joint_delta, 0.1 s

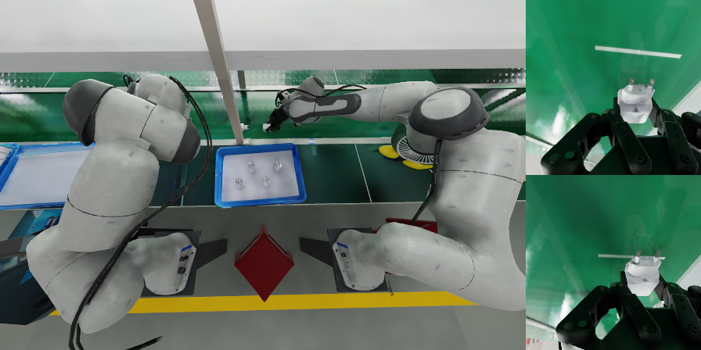R joints 157 -70 -127 -93 -26 151 -67, 641 -33 15, -1 58 -81, -100 1 2, 39. L joints -37 60 49 -103 -6 150 -93, 650 572 23, 3 60 -80, -100 1 -3, 39. Camera 70 9 723, 36 -1 -93, -2 -100 0

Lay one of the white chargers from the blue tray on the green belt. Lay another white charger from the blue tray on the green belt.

R492485520514500495482461 L505509502525506463505461
